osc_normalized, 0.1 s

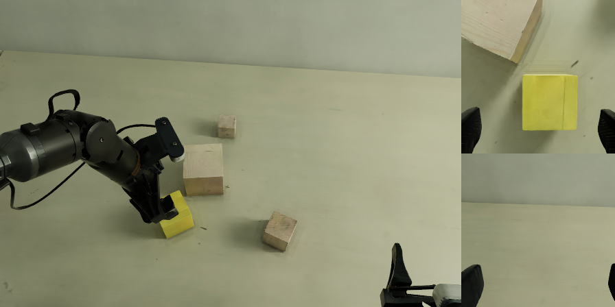R 179 -312 200, 98 -3 -21, -2 -100 8, 100. L 280 113 119, 16 -27 -95, -84 -55 1, 94. Camera -11 -45 702, 55 6 -83, 11 -99 0

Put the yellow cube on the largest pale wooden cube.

[0.000, 0.000, 0.000, 0.000, 0.000, 0.000, -1.00, -0.026, -0.001, -0.060, 0.000, 0.000, 0.000, -0.86]
